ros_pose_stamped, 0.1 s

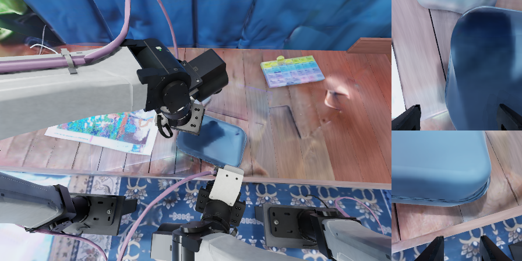R 87 -85 77, 64 -25 -72, -27 -96 9, 26. L 240 35 122, 19 2 -98, -18 -98 -5, 57. Camera 59 -21 529, 36 4 -93, 5 -100 -2
right_pose: {position: {x: 0.0871, y: -0.0855, z: 0.0769}, orientation: {x: 0.922, y: -0.108, z: 0.359, w: 0.093}}
right_gripper: {position: 0.0263}
left_pose: {position: {x: 0.2396, y: 0.0345, z: 0.1219}, orientation: {x: -0.991, y: 0.090, z: -0.093, w: 0.017}}
left_gripper: {position: 0.0573}

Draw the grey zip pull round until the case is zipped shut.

right_pose: {position: {x: 0.0991, y: -0.0567, z: 0.0721}, orientation: {x: 0.904, y: -0.091, z: 0.414, w: 0.061}}
right_gripper: {position: 0.0254}
left_pose: {position: {x: 0.2341, y: 0.0134, z: 0.1184}, orientation: {x: -0.997, y: 0.065, z: -0.029, w: 0.007}}
left_gripper: {position: 0.0575}
